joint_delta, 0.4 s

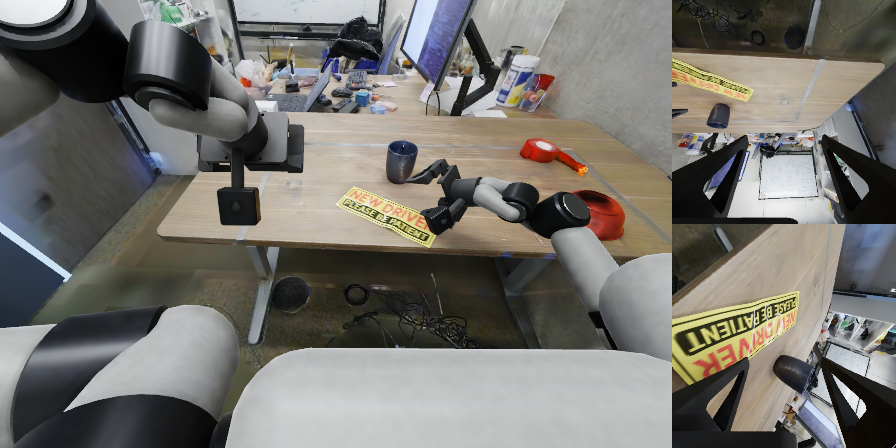R joints 8 43 12 -130 -38 -39 -54, 517 -133 91, 55 62 -56, 28 49 82, 89. L joints 29 102 92 -142 12 -43 -81, 403 171 247, 56 2 -83, -2 100 2, 89. Torso joints 600. Camera 64 58 472, 69 0 -72, 0 -100 1

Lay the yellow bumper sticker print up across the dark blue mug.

R433419381541440601442500 L501499501496501503500500
